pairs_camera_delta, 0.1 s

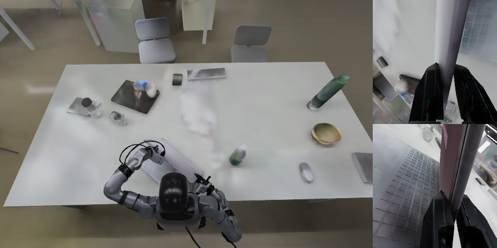R 52 305 1049, -71 -55 44, 51 -83 -22, 8. L -176 152 1042, 24 -1 97, -52 84 14, 14. Camera 1189, 1 -50 -87

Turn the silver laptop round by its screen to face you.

R: position x=-5 y=+4 z=-1 rotation rx=-0.4 ry=-0.6 rz=-0.2 grip=-8 | L: position x=+0 y=+0 z=+0 rotation rx=+0.1 ry=+0.0 rz=+0.0 grip=+1
